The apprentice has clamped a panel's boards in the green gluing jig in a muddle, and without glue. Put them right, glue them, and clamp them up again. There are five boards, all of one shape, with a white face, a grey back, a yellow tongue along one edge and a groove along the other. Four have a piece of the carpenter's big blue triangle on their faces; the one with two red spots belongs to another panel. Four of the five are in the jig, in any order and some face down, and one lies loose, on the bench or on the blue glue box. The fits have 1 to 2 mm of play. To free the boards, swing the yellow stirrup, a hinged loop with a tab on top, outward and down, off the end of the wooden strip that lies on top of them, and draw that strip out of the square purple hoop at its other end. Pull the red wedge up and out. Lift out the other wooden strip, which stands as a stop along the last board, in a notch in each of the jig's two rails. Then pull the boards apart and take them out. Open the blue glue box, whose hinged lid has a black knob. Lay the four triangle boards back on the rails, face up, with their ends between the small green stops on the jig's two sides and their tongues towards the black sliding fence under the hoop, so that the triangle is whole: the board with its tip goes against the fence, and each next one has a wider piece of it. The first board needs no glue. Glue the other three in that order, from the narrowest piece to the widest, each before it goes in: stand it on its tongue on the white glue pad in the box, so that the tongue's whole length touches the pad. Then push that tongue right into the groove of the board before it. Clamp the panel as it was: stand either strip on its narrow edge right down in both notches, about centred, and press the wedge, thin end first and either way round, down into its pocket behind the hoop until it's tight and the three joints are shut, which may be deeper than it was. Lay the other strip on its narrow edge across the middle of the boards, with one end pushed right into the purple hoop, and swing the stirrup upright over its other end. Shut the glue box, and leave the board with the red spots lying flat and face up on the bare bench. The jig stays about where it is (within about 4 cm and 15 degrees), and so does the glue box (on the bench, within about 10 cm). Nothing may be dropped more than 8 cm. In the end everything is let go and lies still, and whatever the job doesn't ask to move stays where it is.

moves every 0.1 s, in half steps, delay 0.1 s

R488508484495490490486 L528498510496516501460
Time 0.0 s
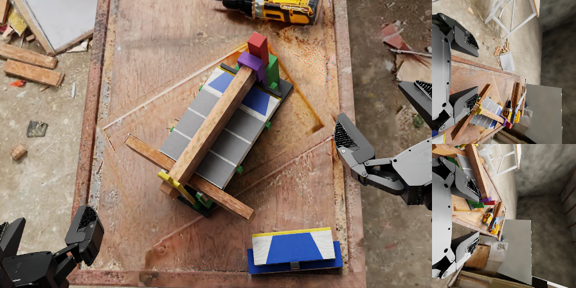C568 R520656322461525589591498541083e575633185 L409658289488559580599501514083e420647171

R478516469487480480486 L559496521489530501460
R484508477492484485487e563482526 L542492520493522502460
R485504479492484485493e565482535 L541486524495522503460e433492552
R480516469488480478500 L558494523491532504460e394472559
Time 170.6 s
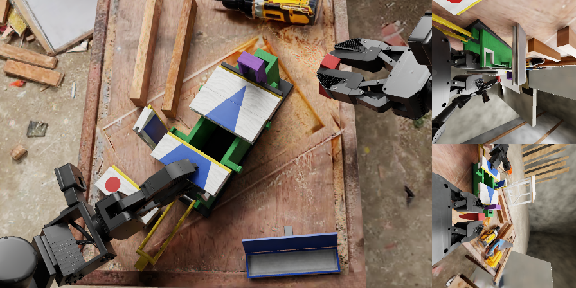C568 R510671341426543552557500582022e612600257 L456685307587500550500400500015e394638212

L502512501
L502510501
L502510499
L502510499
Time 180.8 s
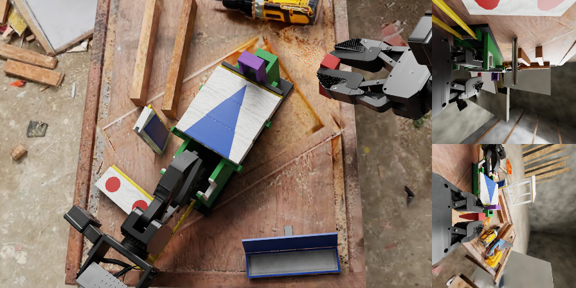C568 R510671341426543552557500582022e612600257 L456680312557502582501400501028e402644185

L466414480510504517500
L461452483511506528500
L462476487513506533500e472476482
L462494487515506535500e479480486
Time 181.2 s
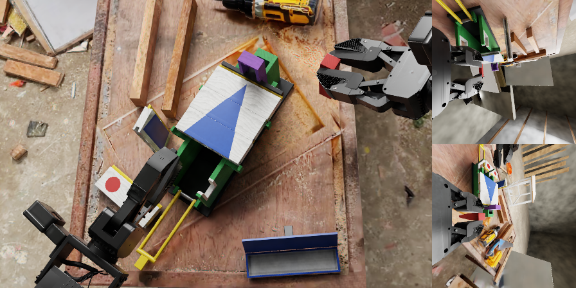C568 R510671341426543552557500582022e612600257 L449670308559507580519402494028e394638179

L462492487513506535500
L462492489513506535500
L463492491515506535500
L465494490515506535500
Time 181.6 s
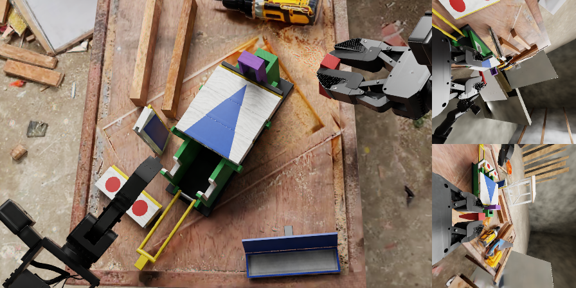C568 R510671341426543552557500582022e612600257 L441670306560515579544412484028e389633177

L466494488513508535500
L469498491513508535500
L471502494513506535500
L474506495513506535500
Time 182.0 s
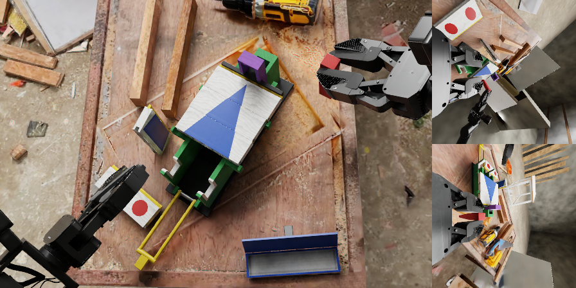C568 R510671341426543552557500582022e612600257 L434671305558524578564428474028e384628176

L476508497513508535500
L479512500513508535500
L483516501513508535500e498496499
L486520504513508535500e502502501
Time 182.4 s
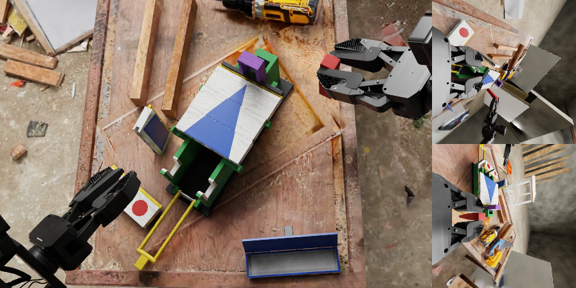C568 R510671341426543552557500582022e612600257 L429676304554532578579450465028e382625176

L488520507513506535500
L491524510513506535500
L493528510513508533500
L493534517513508533500
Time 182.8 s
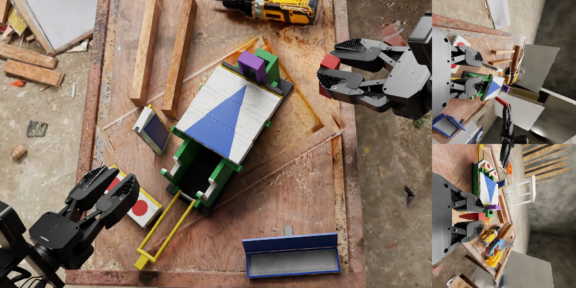C568 R510671341426543552557500582022e612600257 L426681306549538579587476458028e382626177

L496538522511506534500
L506530529508504523500
L514518531505504510500
L513512527503502505500
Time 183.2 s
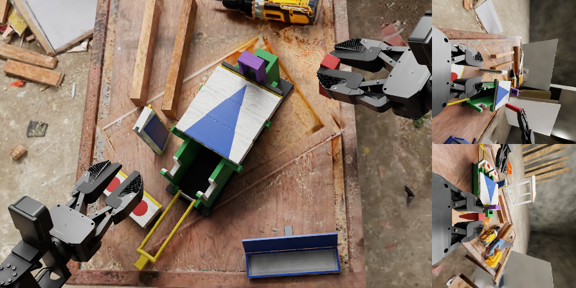C568 R510671341426543552557500582022e612600257 L426689311544542580589494454028e384630181

L510508522503502505500
L508508517
L507508512
L507506512499500502500
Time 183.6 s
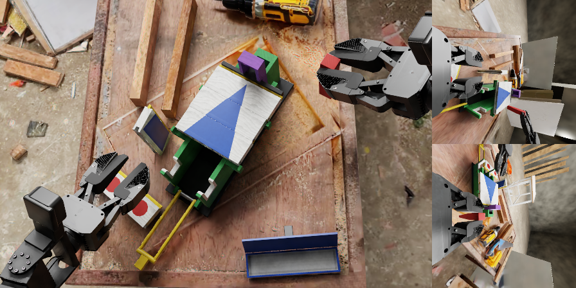C568 R510671341426543552557500582022e612600257 L427691315543542580589497454028e386633184

L507504510
L507502510501502502500
L505506510
L504502507
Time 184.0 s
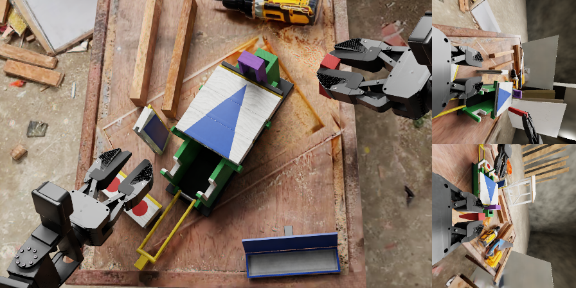C568 R510671341426543552557500582022e612600257 L428693317542543580588500453028e387634186

L503498505
L503496503
L504496501
L502496501
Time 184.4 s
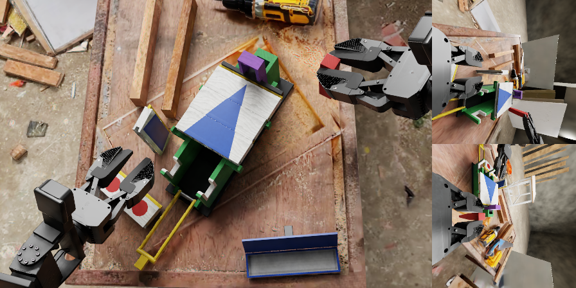C568 R510671341426543552557500582022e612600257 L429693317543542580588499453028e388635187

L502496501
L502496501
L502496501
L502496501
L502496501
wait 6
L508508517
L514514531
L518516532
L512512518
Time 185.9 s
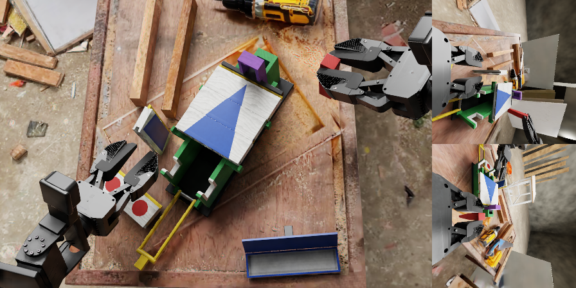C568 R510671341426543552557500582022e612600257 L431694322543542580588499453028e390637190

L510510515
L510512515
L510510515500498500500
L509510513
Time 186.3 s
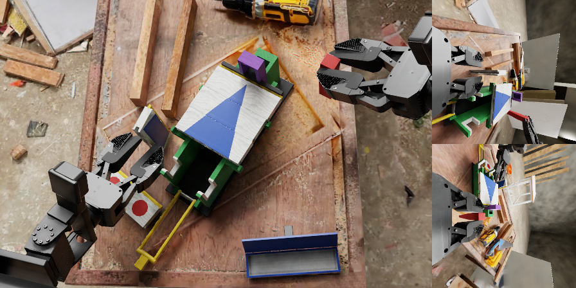C568 R510671341426543552557500582022e612600257 L432695325542542580588500453028e392639193

L507510510
L505508510
L507508510
L508508509
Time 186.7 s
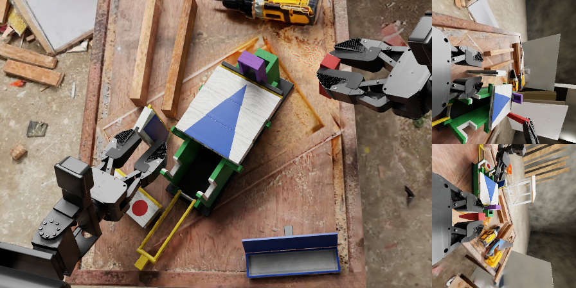C568 R510671341426543552557500582022e612600257 L433696327542542580589500454028e393640195

L507508504
L504506501
L502504499
hold
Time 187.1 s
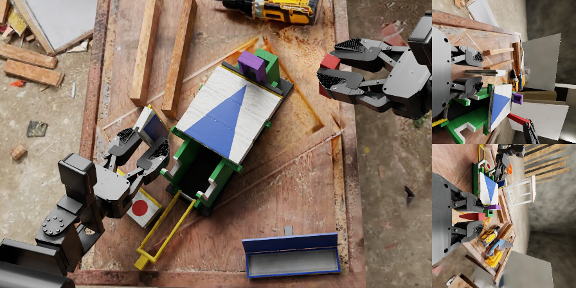C568 R510671341426543552557500582022e612600257 L434697328542542580589500454028e394640196

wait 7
L500500500500500500481
L500500500500500500481
L500500500500500500486
L500500500500500500495
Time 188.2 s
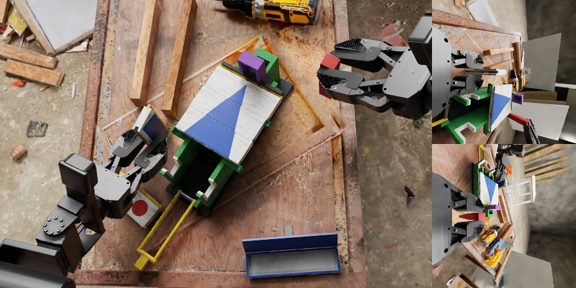C568 R510671341426543552557500582022e612600257 L434697328542542580589500454015e394640196

L500500500500500500495
L500500500500500500495
L488460476500500500504
L476420454
L465396446
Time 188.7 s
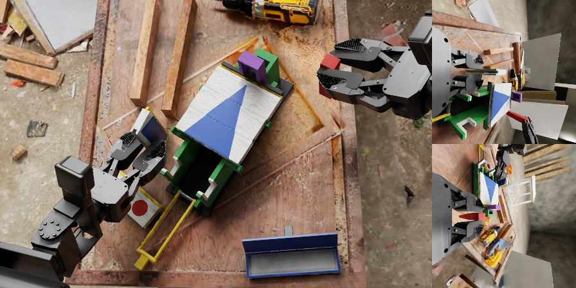C568 R510671341426543552557500582022e612600257 L432690323542542580589499454015e390636192

L468398443499500498500
L481420451485498485500
L489442459476494476500
L500456465474492476500
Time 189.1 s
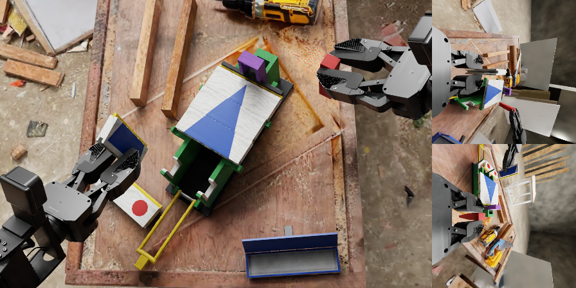C568 R510671341426543552557500582022e612600257 L428674313545546577589485457015e381627184

L507464467474492476500
L518472468474492476500e502500494
L522478467474492476500e507508498
L530482467474492476500
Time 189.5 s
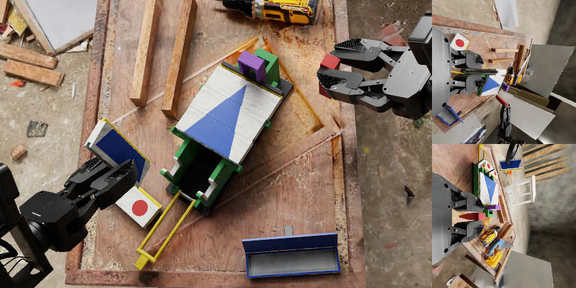C568 R510671341426543552557500582022e612600257 L432669306549552569586461467015e379625183

L532488470471490477500
L535488473471490479500
L536488475473488480500
L536492475473488480500
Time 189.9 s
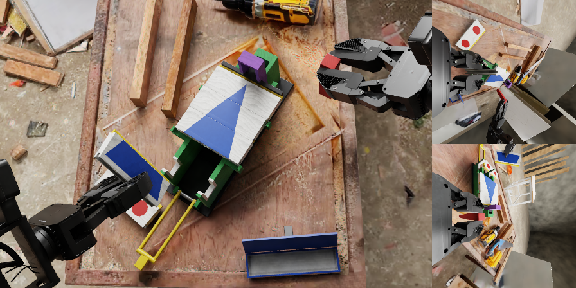C568 R510671341426543552557500582022e612600257 L438669300552558562582445483015e381627184

L541496474469488479500
L542500477468486480500
L546500478470486483500
L548502478470486483500
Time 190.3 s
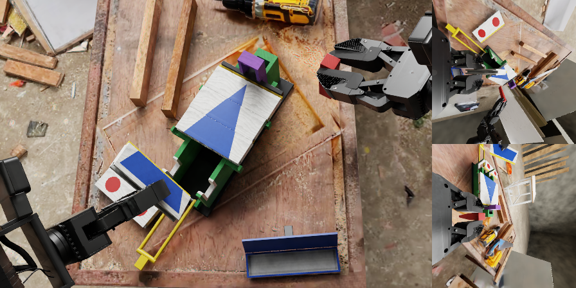C568 R510671341426543552557500582022e612600257 L447669294555565553573432508015e384631186

L548500478470486483500
L550500477469484485500
L550500477468482487500
L553502476468482487500
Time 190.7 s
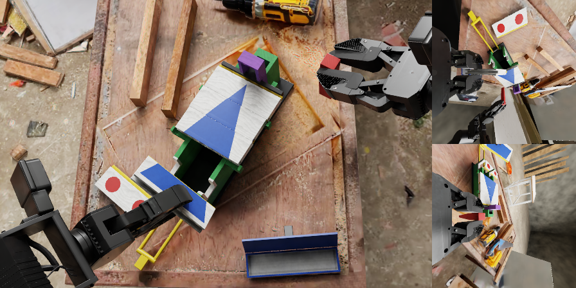C568 R510671341426543552557500582022e612600257 L455670289555571544563430533015e388635187

L553502474468482487500
L553502474468482489500
L553502474470482489500e551534498
L553502474470480489500e551532498
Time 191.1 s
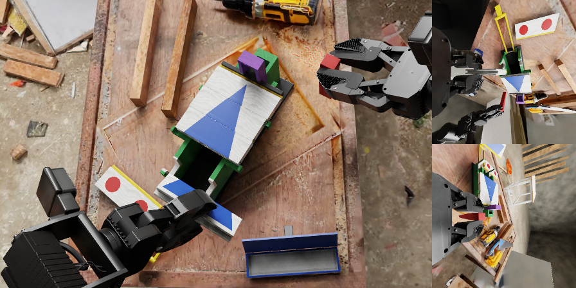C568 R510671341426543552557500582022e612600257 L465671285555576535552436557015e396641187

L553502474469478491500
L553502474470478496500
L555500474470478496500e535520514
L555500474471476494500e530516519
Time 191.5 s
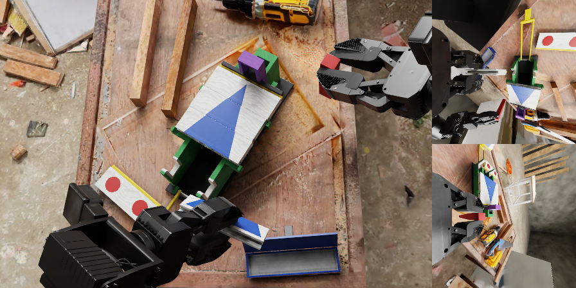C568 R510671341426543552557500582022e612600257 L474673279553581526537451579015e407646188

L551500473471476498500
L555502474473476499500
L557504477473476499500e480496571
L549514474475476501500e458484596
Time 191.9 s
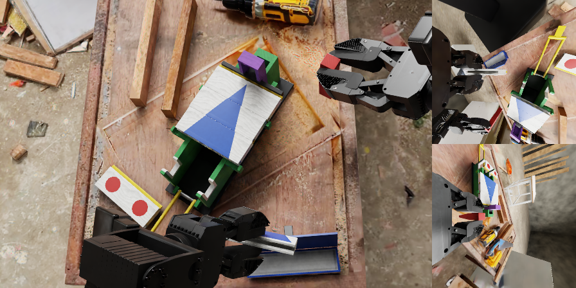C568 R510671341426543552557500582022e612600257 L484675274549585518519469593015e411649196

L542520477476476505500
L540532476476476505500
L540542478476476505500
L528556483484484504500e513496543
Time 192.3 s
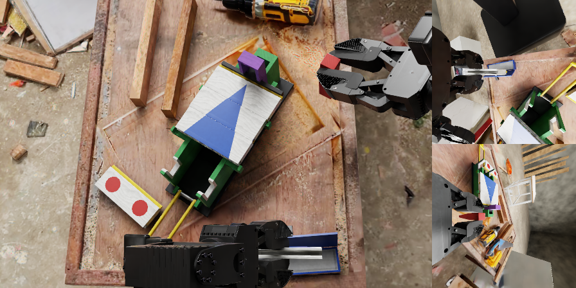C568 R510671341426543552557500582022e612600257 L492681269544589511500488599015e409647210

L517562492495494503500e504500507
L507562491495496503500
L503552490
L502540494
